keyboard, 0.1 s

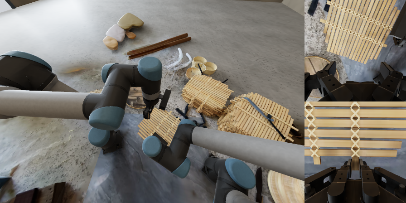R -2 694 56, 1 100 0, 75 -1 -66, 14. L -8 479 246, 0 100 -1, -36 -1 -93, 85. Camera 792, 0 84 54, 100 1 0

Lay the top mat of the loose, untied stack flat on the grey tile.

R> a11 f12 s9 x14
